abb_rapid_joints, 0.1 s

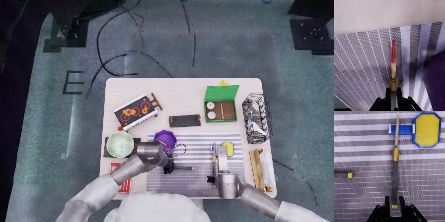R joints -5 66 -47 -128 100 25 -64, 217 -240 53, 21 0 -98, -3 -100 -1, 17. L joints -18 10 53 -90 -136 -43 74, 272 -55 21, -5 -34 -94, 100 -10 -1, 11. Camera 74 -17 1281, 35 -1 -94, -1 -100 1
T_ROB_R: MoveAbsJ [-4.5,65.9,-47.1,-128.4,100.5,25.2,-63.8], vmax, fine, tool0;
T_ROB_R: g_MoveTo 17.1;
T_ROB_L: MoveAbsJ [-17.7,9.9,53.4,-89.8,-135.9,-43.4,74.3], vmax, fine, tool0;
T_ROB_L: g_MoveTo 10.8;

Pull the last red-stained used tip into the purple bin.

T_ROB_R: MoveAbsJ [-2.4,68.6,-44.2,-132.5,105.1,27.8,-62.1], vmax, fine, tool0;
T_ROB_L: MoveAbsJ [-17.3,13.6,53.1,-98.2,-135.9,-41.7,74.7], vmax, fine, tool0;
T_ROB_L: g_MoveTo 0.0;
